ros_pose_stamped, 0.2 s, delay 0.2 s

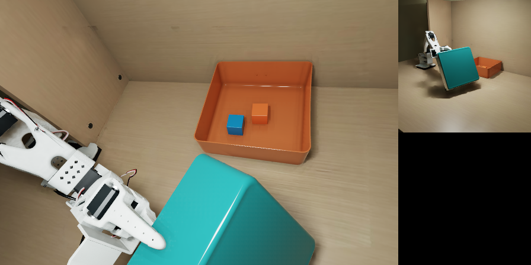R 307 -98 196, 90 -29 33, 33 -6 -94, 2. Camera 403 -98 396, -33 46 -82, 94 25 -24
pose: {position: {x: 0.3072, y: -0.0976, z: 0.1955}, orientation: {x: -0.333, y: 0.474, z: -0.648, w: 0.495}}
gripper: {position: 0.0022}

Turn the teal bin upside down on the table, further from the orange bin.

pose: {position: {x: 0.3300, y: -0.0987, z: 0.1873}, orientation: {x: -0.299, y: 0.415, z: -0.680, w: 0.524}}
gripper: {position: 0.0000}
